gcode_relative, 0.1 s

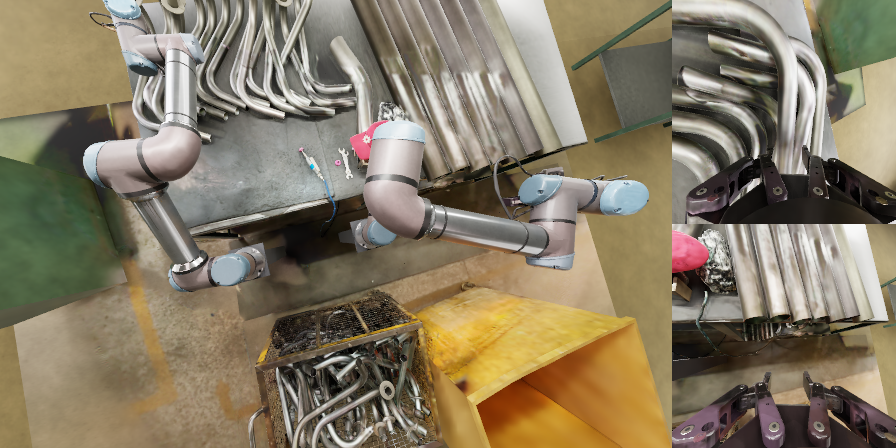R 8 -761 350, 13 -26 -96, -10 -96 25, 52. L 902 442 128, 26 28 -93, 35 87 35, 47. Camera 37 -23 992, 5 -12 -99, -24 -97 11

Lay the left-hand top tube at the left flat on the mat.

T1 G91 G1 X0.0 Y0.0 Z0.0 A0.0 B0.0 C0.0 S52.3
T2 G91 G1 X2.1 Y0.7 Z-5.3 A0.0 B0.0 C0.0 S47.3
